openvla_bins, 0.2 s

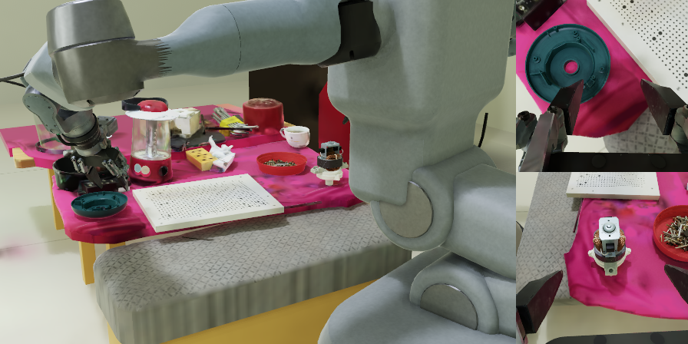R 237 -108 1448, -61 78 -9, -47 -27 84, 99. L -297 29 1221, 14 61 78, 97 8 -24, 57. Camera 488, -1 -95 -31

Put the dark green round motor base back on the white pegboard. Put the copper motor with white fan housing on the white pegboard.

128 128 128 128 128 128 252 126 127 129 127 128 128 145
